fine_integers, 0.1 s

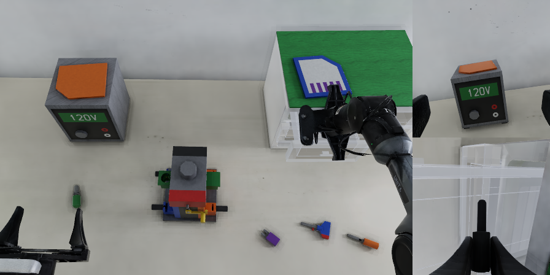R 431 -272 198, 44 2 -90, 90 5 44, 14. L 187 297 262, 100 1 6, 1 -99 -12, 99. Camera 4 4 865, 51 0 -86, 1 -100 0
43086,-27225,19786,19193,20202,4619,1412,18711,29714,26186,-20867,1221,-22150,9940

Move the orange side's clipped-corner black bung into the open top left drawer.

42705,-27324,19802,19388,20338,4515,0,18712,29713,26192,-20867,1218,-22154,9940
